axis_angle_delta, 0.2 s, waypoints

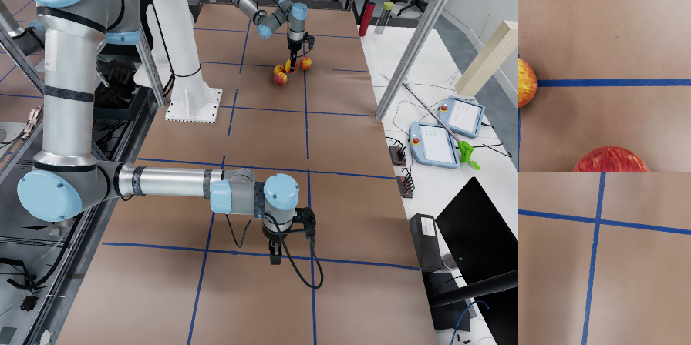R 434 -837 203, -1 -5 -100, 8 -100 5, 88. L 514 265 89, 0 1 -100, -2 -100 -1, 71. Camera 399 -1114 996, -2 57 -82, 100 6 1

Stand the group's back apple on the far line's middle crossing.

left position: 0.2 -0.2 0.1; rotation: -0.81 -0.52 -0.28 0.1; gripper: 3.1
